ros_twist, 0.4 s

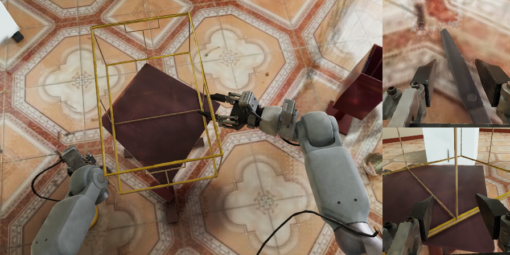R 570 30 322, 21 96 -19, 98 -22 0, 50. L 454 442 13, 42 44 -79, 72 -69 -1, 45. Camera 127 4 1186, 39 6 -92, 14 -99 0

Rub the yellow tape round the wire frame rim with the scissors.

right_twist: {linear: {x: 0.007, y: 0.027, z: -0.007}, angular: {x: 0.00, y: 0.00, z: 0.00}}
right_gripper: {position: 0.050}
left_twist: {linear: {x: 0.001, y: 0.000, z: -0.010}, angular: {x: 0.00, y: 0.00, z: 0.00}}
left_gripper: {position: 0.044}
